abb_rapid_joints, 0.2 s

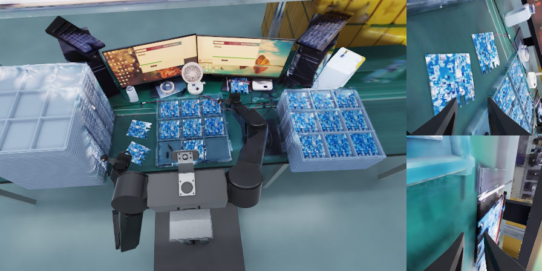R joints -61 22 96 -31 -8 -2 12, 707 -297 32, 86 -6 -51, 50 -4 86, 22. L joints -19 -16 18 134 62 54 -45, 292 344 122, 79 2 -61, 55 -44 71, 35. Camera -198 -47 1250, 46 -2 -89, -7 -100 -1
T_ROB_R: MoveAbsJ [-61.2,22.0,96.2,-30.9,-7.6,-2.2,12.1], vmax, fine, tool0;
T_ROB_R: g_MoveTo 22.0;
T_ROB_L: MoveAbsJ [-19.3,-15.7,17.9,134.2,62.3,53.8,-44.8], vmax, fine, tool0;
T_ROB_L: g_MoveTo 34.7;

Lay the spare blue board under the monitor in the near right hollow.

T_ROB_R: MoveAbsJ [-61.2,21.7,96.4,-30.5,-7.7,-2.2,12.2], vmax, fine, tool0;
T_ROB_R: g_MoveTo 22.7;
T_ROB_L: g_MoveTo 34.4;
